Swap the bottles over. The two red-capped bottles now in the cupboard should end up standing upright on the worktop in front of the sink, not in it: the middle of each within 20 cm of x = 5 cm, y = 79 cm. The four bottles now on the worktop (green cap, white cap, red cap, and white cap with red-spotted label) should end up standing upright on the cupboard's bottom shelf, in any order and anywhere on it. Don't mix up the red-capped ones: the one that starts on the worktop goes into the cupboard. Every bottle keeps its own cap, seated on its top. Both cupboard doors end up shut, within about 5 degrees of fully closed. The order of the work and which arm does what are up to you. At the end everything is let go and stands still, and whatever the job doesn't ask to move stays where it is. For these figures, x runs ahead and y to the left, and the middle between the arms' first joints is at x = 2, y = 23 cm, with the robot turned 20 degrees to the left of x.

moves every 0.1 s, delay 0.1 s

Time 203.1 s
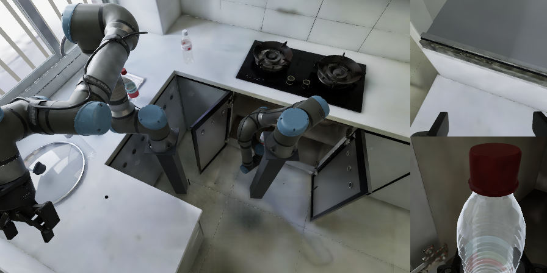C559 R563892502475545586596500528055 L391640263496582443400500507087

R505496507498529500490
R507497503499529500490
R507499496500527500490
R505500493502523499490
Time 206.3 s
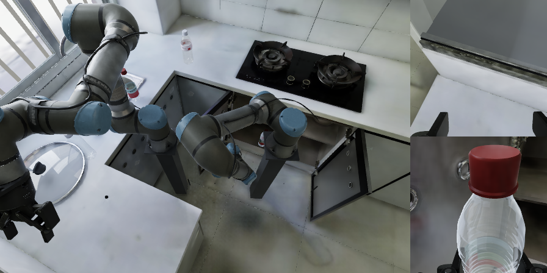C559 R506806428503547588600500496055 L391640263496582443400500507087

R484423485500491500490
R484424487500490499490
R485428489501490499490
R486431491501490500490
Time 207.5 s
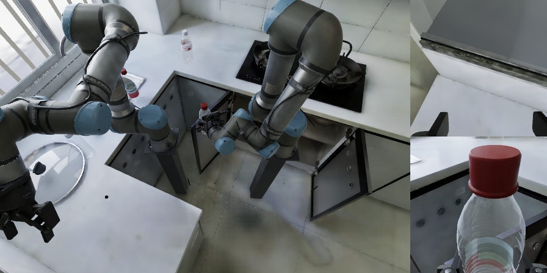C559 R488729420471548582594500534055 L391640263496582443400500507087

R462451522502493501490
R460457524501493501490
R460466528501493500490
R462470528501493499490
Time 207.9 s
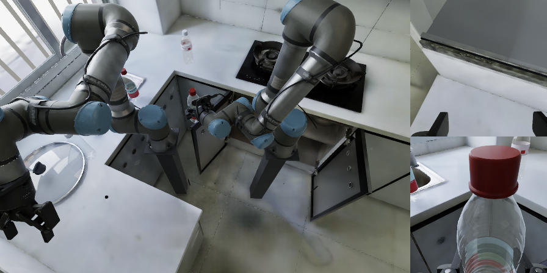C559 R474711427462547579590501543055 L391640263496582443400500507087

R462476530501493499490
R461478531500492499490
R459483533500491499490
R458485534500489499490
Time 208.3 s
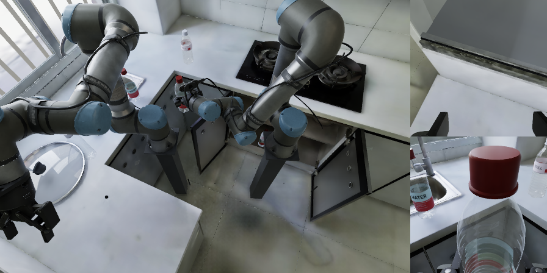C559 R459702437454547575586500552055 L391640263496582443400500507087

R454491538500486500490
R452493541500483500490
R447500546501478500490
R444503548501474499490
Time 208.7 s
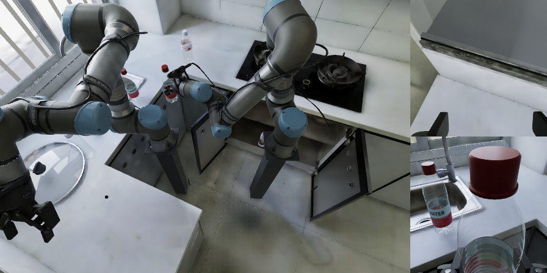C559 R441698451440547565574501567055 L391640263496582443400500507087

R445510550501472499490
R448512548500472500490
R452518546500471500490
R453520544500470500490
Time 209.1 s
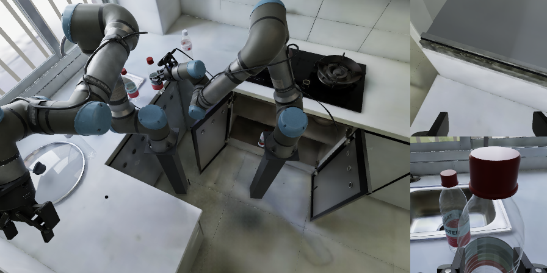C559 R421701468421547540546500589055 L391640263496582443400500507087

R458524540501472499490
R462526536500475500490
R473526526500481500490
R481525519500486500490
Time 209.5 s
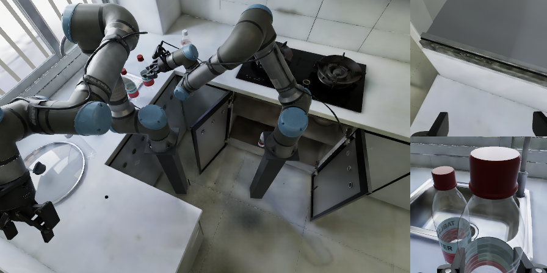C559 R405709482412547511513500599055 L391640263496582443400500507087

R491523509500493499490
R496521505500497499490
R500517500
R500513501
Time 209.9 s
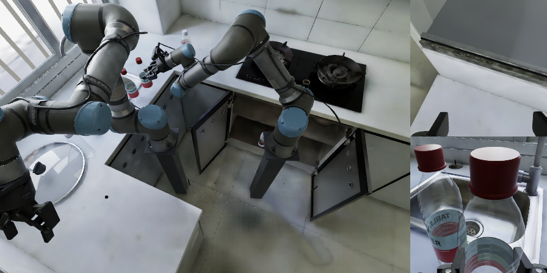C559 R402717486412547503503500600055 L391640263496582443400500507087

R500508501
R500504501
hold
hold
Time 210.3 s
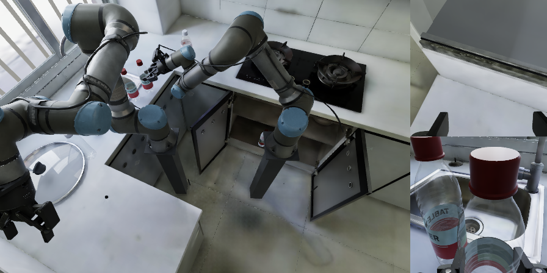C559 R402719486412547503503500600055 L391640263496582443400500507087

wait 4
R500501500500500500533
R501500500500500500533
R501500500500500500533
R501500500500500500526
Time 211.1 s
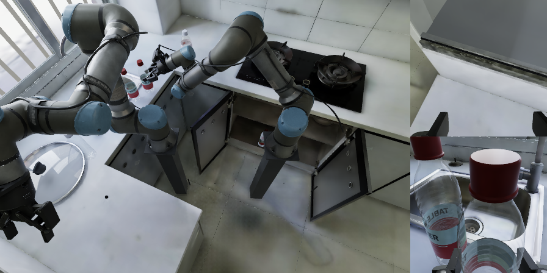C559 R402719486412547503503500600068 L391640263496582443400500507087

R501500499500500500513
hold
R511498499
R520495499
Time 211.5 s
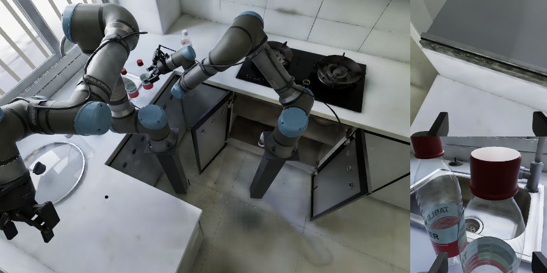C559 R402719486412547503503500600088 L391640263496582443400500507087

R534492499
R540491498
R548491503500507501500
R550492507501514502500
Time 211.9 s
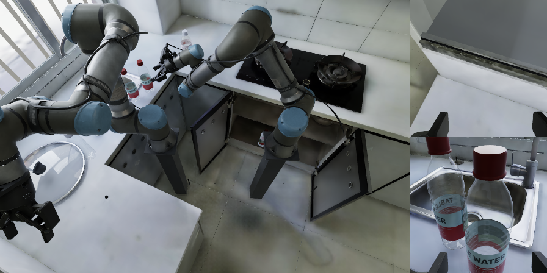C559 R415717486412547504504500600088 L391640263496582443400500507087

R551494518501526503500
R549495525502531503500
R546497535501535503500
R545498540501536502500
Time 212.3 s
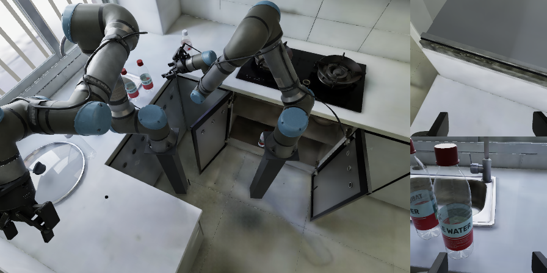C559 R433715493416544533536499593088 L391640263496582443400500507087

R544499545500537502500
R544499547501536502500
R543499548501535502500
R543501547501534501500
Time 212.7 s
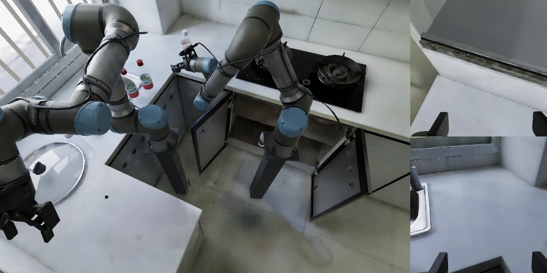C559 R450714510439542568574499567088 L391640263496582443400500507087

R537502540501529501500
R532502534501525501500
R523502524501518501500
R518501519501514500500
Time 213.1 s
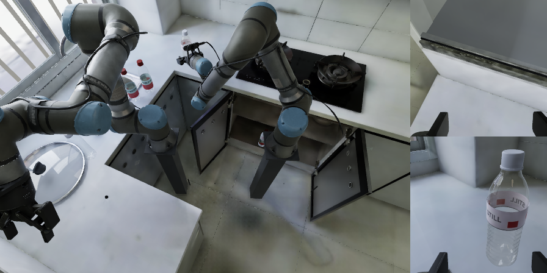C559 R463714525467540586593500536088 L391640263496582443400500507087

R509502509501507500500
R503502504
R500502500
hold
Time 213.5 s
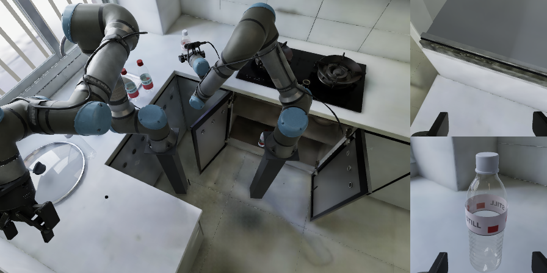C559 R466714528475539589596500527088 L391640263496582443400500507087

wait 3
R497507510
R495514521
R492520537
R491522544
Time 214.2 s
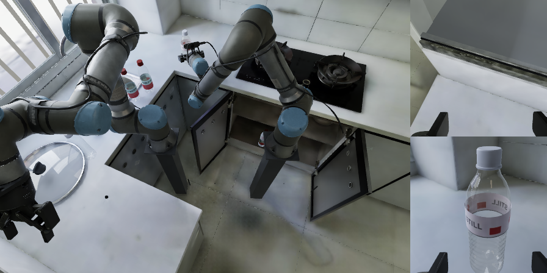C559 R465717533475539589596500527088 L391640263496582443400500507087

R490518545
R491515540
R493509530
R495506523
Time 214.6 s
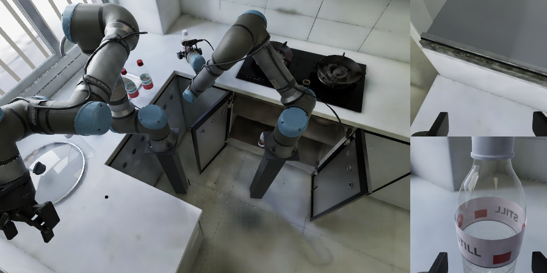C559 R461723548475539589596500527088 L391640263496582443400500507087

R497502512
R499501505
hold
hold
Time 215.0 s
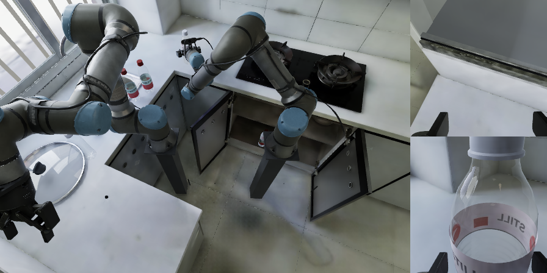C559 R460724552475539589596500527088 L391640263496582443400500507087

R501500501500500500460
R501500501500500500460
R501500501500500500460
R500500500500500500460
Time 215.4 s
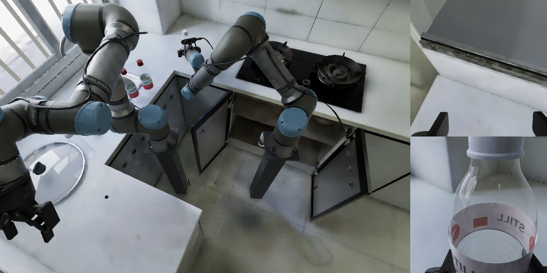C559 R460724552475539589596500527067 L391640263496582443400500507087

R500500500499500500460
R500500500499500500460
R500493500500500500460
R500486500
